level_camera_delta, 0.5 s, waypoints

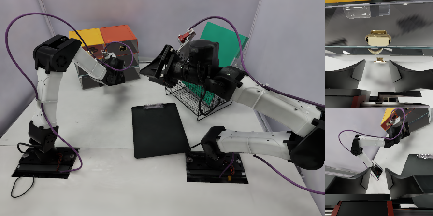R -44 339 567, -79 11 60, 47 74 48, 50. L -286 597 931, -36 37 86, 93 5 37, 74. Camera 637, 0 65 76, 100 0 0

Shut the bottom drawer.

R500500500500500500499 L503491525505504496499
